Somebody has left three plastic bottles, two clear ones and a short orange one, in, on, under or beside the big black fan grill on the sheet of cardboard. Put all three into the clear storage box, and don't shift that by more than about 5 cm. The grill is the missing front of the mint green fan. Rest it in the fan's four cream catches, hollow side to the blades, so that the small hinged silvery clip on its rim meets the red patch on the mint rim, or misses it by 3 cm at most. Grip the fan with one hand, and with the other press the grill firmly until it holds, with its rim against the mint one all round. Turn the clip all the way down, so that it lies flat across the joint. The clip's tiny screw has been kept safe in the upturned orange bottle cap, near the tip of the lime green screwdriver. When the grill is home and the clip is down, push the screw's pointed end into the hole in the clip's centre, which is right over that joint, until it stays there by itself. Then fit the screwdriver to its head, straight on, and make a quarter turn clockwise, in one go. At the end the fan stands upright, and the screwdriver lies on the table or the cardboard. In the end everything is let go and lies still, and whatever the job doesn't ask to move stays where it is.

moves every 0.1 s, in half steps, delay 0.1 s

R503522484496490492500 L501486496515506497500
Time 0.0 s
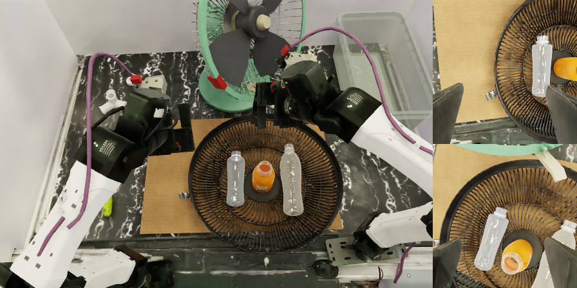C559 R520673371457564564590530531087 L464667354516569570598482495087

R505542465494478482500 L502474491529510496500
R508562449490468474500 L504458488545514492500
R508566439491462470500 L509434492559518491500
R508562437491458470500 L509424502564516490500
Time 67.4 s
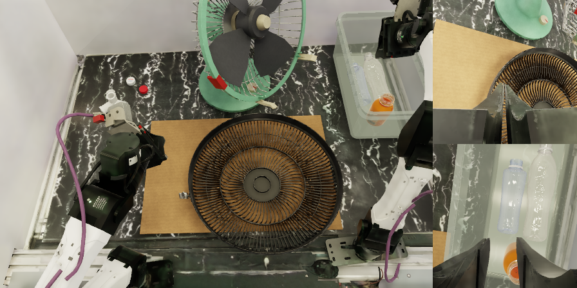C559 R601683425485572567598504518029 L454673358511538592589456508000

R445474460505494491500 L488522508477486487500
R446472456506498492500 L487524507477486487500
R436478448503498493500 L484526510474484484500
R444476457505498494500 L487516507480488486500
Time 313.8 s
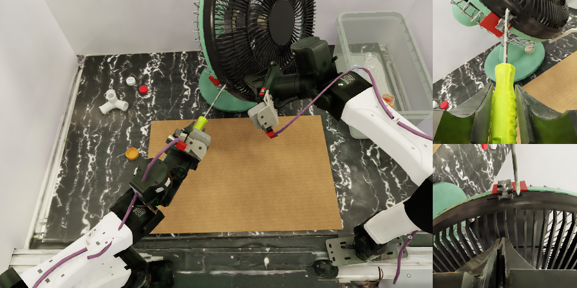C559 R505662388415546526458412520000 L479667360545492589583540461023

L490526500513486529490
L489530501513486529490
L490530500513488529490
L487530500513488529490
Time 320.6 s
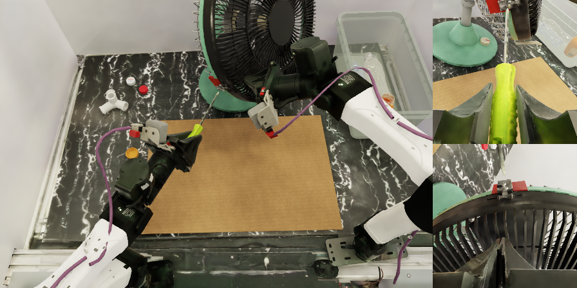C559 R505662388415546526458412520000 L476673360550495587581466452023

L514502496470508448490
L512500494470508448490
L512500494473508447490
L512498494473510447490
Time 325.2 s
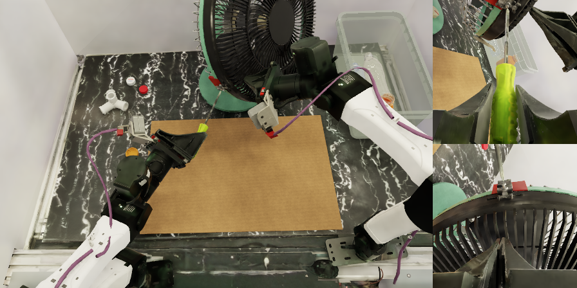C559 R505662388415546526458412520000 L478672359553495585543416468023

hold
L499500502
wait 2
L500498503
L499498504497498500490
L499498504
L499502504
L499510504
L499516504493498502490
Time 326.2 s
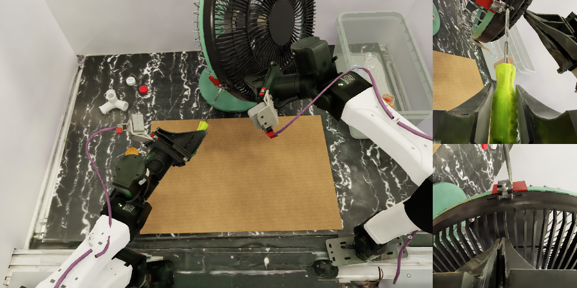C559 R505662388415546526458412520000 L478670360553493585543416466023

L499516504493498502490
L500512503
L499508502
L500504500
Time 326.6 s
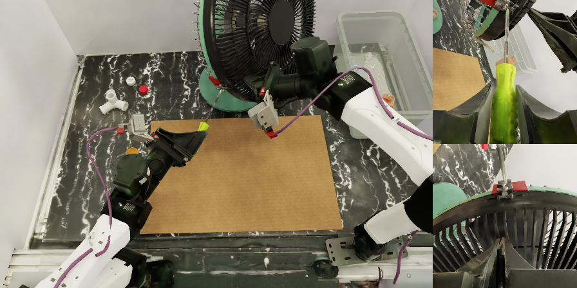C559 R505662388415546526458412520000 L478671360553495585543416468023

L499506502
L500506500
L499506502
L499506502
L499504502
L499504502
L499504502
L499504502
L499504502
L499504502
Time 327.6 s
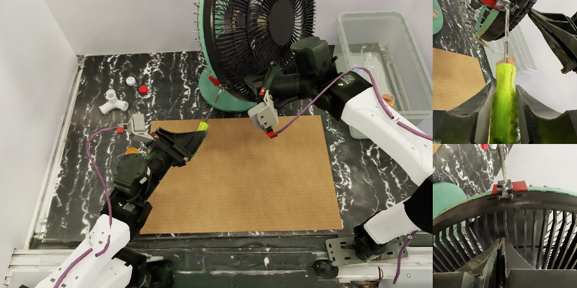C559 R505662388415546526458412520000 L478671360552495585544416468023

L499504502
L499504502
L500504500
L500504500
L500504500
L500504500
L500504500
hold
hold
L500504500
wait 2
L498504499
L497504497
L497506497
L498506496
L499506494
L499506494
L498506496
L501500496
L502488494508504496490
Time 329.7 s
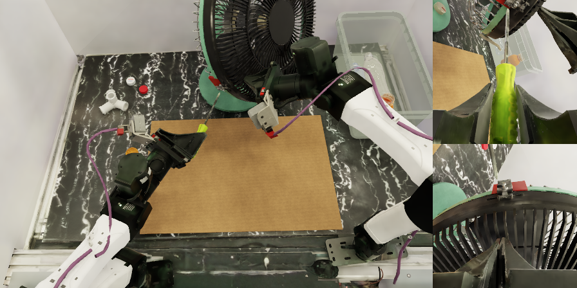C559 R505662388415546526458412520000 L477674360551500586546415472023

L502486494511504496490
L502484494511504496490
L502482494511504496490
L503478497508502496490
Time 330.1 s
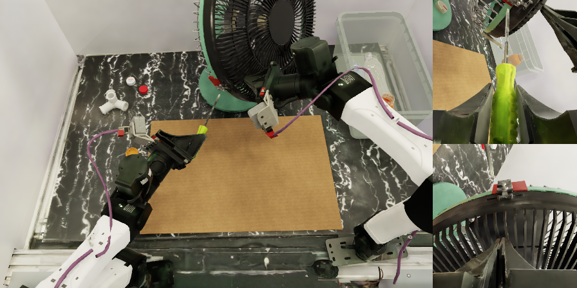C559 R505662388415546526458412520000 L477674360552498586545415471023

L503484497507502498490
L501494498
hold
L501504498
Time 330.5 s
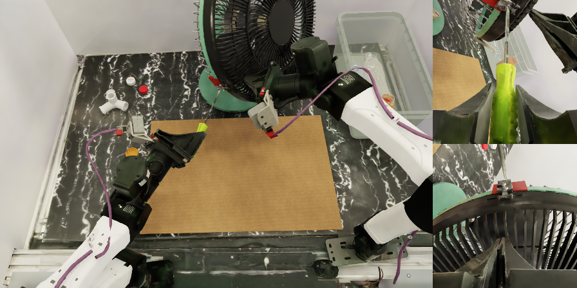C559 R505662388415546526458412520000 L478671359552494585543416467023

L500506500
L500506500
L500506500
L500506500
L500506500
L500506500
L500506500
L499506502
L499506502
L500504500
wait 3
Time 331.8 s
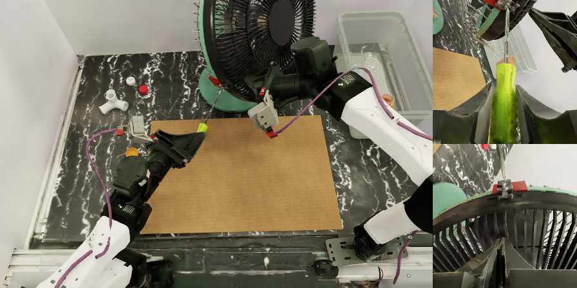C559 R505662388415546526458412520000 L478672359552495585544416468023

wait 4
L500498503
hold
L500496503
L502496504
L502496504
L503496505
L503494505
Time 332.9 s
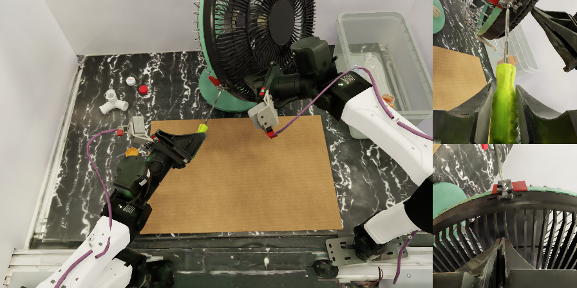C559 R505662388415546526458412520000 L478673359552496585544416469023

L503492505
L502488504
L500486503
L502486501
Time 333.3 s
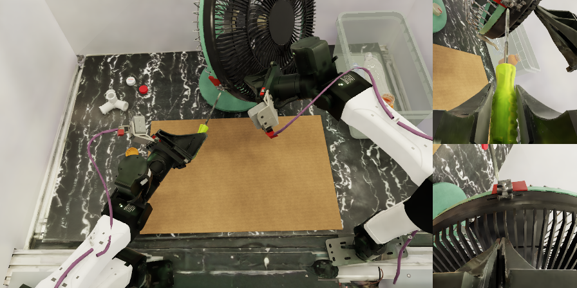C559 R505662388415546526458412520000 L478673360552497585544416470023

L502486501
L502486501
L500486503
L500486503
L502486501
L502486501
L500488500
L500492500
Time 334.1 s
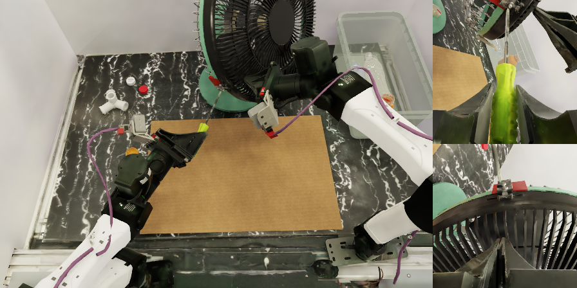C559 R505662388415546526458412520000 L478672360552496585544416469023

L500496500
L500496500
L500496500
L500496500
L500496500
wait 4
L500496500
L502496501
L502496501
L502494501
L500496503500500503490
L500496503502500504490
L500498503505500509490
